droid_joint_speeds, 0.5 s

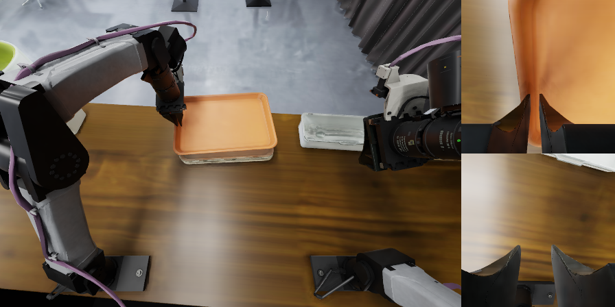R joints 8 62 66 -64 7 -4, 229 -300 202, 50 -5 -86, 15 -98 15, 33. L joints -20 126 112 -67 -3 -24, 408 162 89, 18 -1 -98, 8 -100 2, 9. Camera 56 2 552, 46 0 -89, 0 -100 0

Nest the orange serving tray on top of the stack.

[0.00, 0.00, 0.00, 0.00, 0.00, 0.00, 0.61, 0.00, 0.00, -0.05, 0.06, 0.00, 0.00, 1.00]
